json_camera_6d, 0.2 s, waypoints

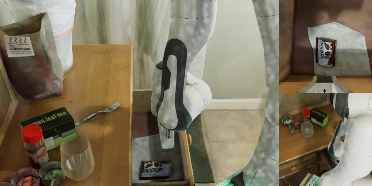R 79 139 1156, 0 78 62, -6 -62 78, 0. Camera 757, 0 -79 -61
{"arm": {"position": [0.079, 0.139, 1.156], "rotation": [-0.998, 0.037, -0.052, -0.064, -0.622, 0.780], "gripper": 0.000}}

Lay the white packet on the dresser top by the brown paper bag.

{"arm": {"position": [0.051, 0.155, 1.181], "rotation": [-0.985, 0.082, -0.150, -0.168, -0.641, 0.749], "gripper": 0.000}}
